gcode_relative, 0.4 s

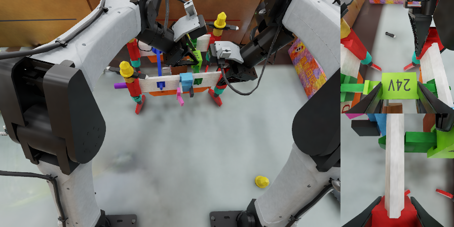R 393 -154 141, 1 50 -87, 100 7 5, 34. L 443 -70 182, 7 -79 -62, -100 -8 0, 40. Camera 80 6 553, 43 -1 -90, -3 -100 0

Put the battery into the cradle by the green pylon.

T1 G91 G1 X-0.5 Y0.8 Z0.0 A0.0 B0.1 C0.0 S0.0
T2 G91 G1 X11.4 Y1.8 Z0.6 A0.7 B-1.2 C-0.4 S0.0
